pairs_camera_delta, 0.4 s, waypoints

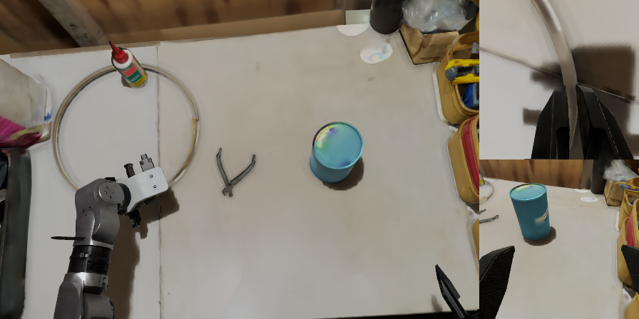R 334 150 618, -34 -80 50, 93 -37 2, 82. L -175 70 869, 37 2 93, 38 91 -17, 6. Camera 858, -10 -26 -96

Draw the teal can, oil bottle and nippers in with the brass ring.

R: position x=+0 y=+0 z=+0 rotation rx=+0.0 ry=+0.0 rz=-0.1 | L: position x=+11 y=+66 z=-18 rotation rx=+0.1 ry=+0.3 rz=-2.4 grip=-6
